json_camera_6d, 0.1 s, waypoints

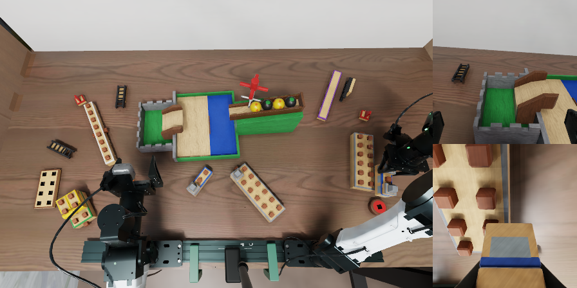R 516 83 730, -9 55 83, 98 22 -3, 31. L -216 47 650, -5 -88 47, 100 -8 -5, 91. Camera 806, -2 -34 -94
{"right": {"position": [0.516, 0.083, 0.730], "rotation": [0.196, -0.809, 0.553, 0.976, 0.215, -0.030], "gripper": 0.031}, "left": {"position": [-0.216, 0.047, 0.650], "rotation": [-0.081, -0.468, -0.880, 0.995, -0.083, -0.047], "gripper": 0.091}}

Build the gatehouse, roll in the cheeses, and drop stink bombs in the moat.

{"right": {"position": [0.543, 0.085, 0.729], "rotation": [0.159, -0.825, 0.542, 0.985, 0.167, -0.036], "gripper": 0.018}, "left": {"position": [-0.216, 0.046, 0.650], "rotation": [-0.081, -0.468, -0.880, 0.995, -0.083, -0.047], "gripper": 0.091}}
